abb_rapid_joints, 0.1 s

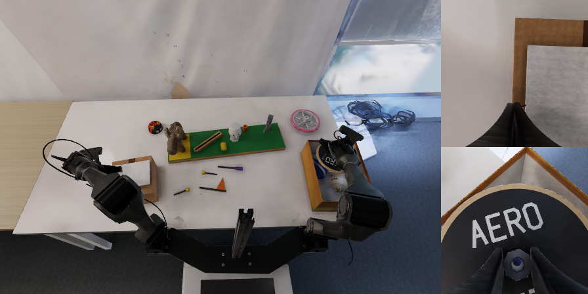R joints -10 78 -47 -29 39 52, 293 -428 163, 39 -42 -82, -70 -71 3, 23. L joints 52 85 -57 -14 56 49, 210 511 139, 26 5 -97, 19 -98 0, 0. Camera -196 46 966, 55 1 -84, 0 -100 -1
T_ROB_R: MoveAbsJ [-10.5,77.8,-46.9,-29.4,39.3,52.0], vmax, fine, tool0;
T_ROB_R: g_MoveTo 23.4;
T_ROB_L: MoveAbsJ [52.1,85.3,-57.3,-14.3,56.5,49.2], vmax, fine, tool0;
T_ROB_L: g_MoveTo 0.0;

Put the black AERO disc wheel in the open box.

T_ROB_R: MoveAbsJ [-11.1,81.7,-40.7,-35.5,30.0,61.4], vmax, fine, tool0;
T_ROB_R: g_MoveTo 0.0;
